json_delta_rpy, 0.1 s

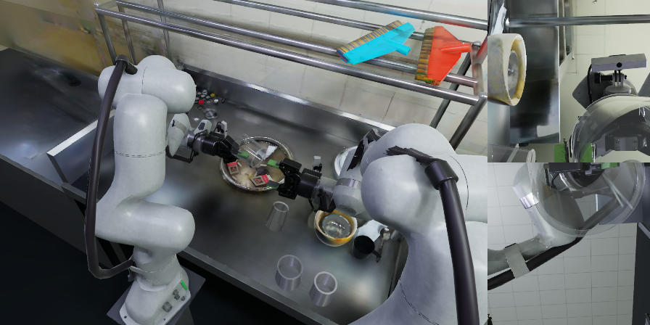R 391 143 264, -1 100 -3, -2 -3 -100, 87. L 478 277 212, 14 -99 -7, -1 -7 100, 7. Camera -274 -129 984, 64 35 -69, 48 -88 0

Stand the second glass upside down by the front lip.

{"right": {"position": {"x": 0.3, "y": 1.1, "z": 0.3}, "grip": 1.00}, "left": {"position": {"x": -1.3, "y": -1.8, "z": -0.6}, "rotation": {"roll": -0.4, "pitch": 0.3, "yaw": -0.1}, "grip": 0.00}}
